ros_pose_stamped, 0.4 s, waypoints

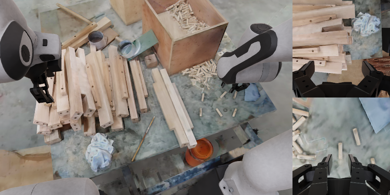R 368 -358 72, 0 0 -100, -82 -57 0, 30. L 337 299 315, 2 1 -100, -100 1 -2, 85. Camera -67 72 882, 48 -8 -87, -18 -98 -1
right_pose: {position: {x: 0.3678, y: -0.3585, z: 0.0723}, orientation: {x: -0.885, y: 0.466, z: 0.002, w: 0.001}}
right_gripper: {position: 0.0297}
left_pose: {position: {x: 0.3369, y: 0.2992, z: 0.3149}, orientation: {x: -0.705, y: 0.709, z: -0.007, w: 0.010}}
left_gripper: {position: 0.0849}

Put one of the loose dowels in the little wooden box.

right_pose: {position: {x: 0.3685, y: -0.3588, z: 0.0233}, orientation: {x: -0.885, y: 0.465, z: 0.003, w: 0.001}}
right_gripper: {position: 0.0299}
